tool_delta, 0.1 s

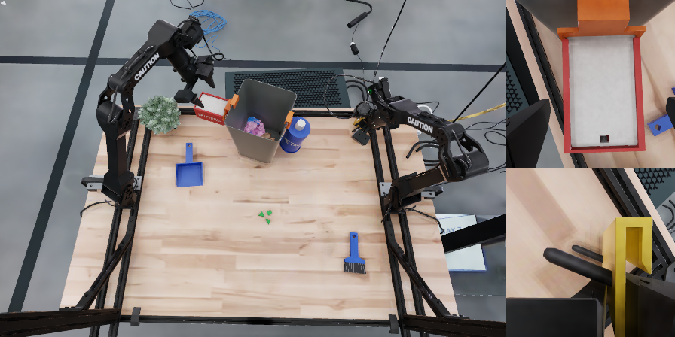R 413 962 595, -3 92 40, 58 -31 75, 4. L -150 818 614, 40 90 -17, -36 -2 -93, 79. Camera 1031, 0 92 40, 100 0 0

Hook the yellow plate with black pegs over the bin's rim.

R505505484500500501496 L500500500500500500501
